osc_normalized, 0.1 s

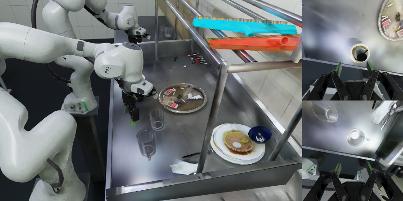R 284 -92 226, -6 -4 -100, 26 -97 2, 87. L 358 581 216, 10 -2 -100, 26 -96 4, 87. Camera 284 -774 850, 11 79 -61, 99 -13 1

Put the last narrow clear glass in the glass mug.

done
